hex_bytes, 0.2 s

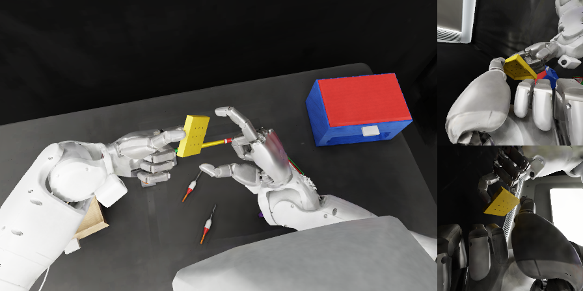R -11 554 247, -97 -13 23, -26 56 -79, 92, tips -56 -44 200, -55 -151 199, -19 -77 100, 0 -79 94, 19 -84 81. L -53 546 243, 93 -35 -12, 37 83 42, 71, tips -53 60 200, -53 144 200, -17 76 101, 2 78 95, 22 81 85. Camera 875, 0 92 39, 100 0 0

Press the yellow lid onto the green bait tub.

81C80585280E815800000800800800800800800800800800800800800800800800800800800800800800B53800800800800800800800800800800800800800800800
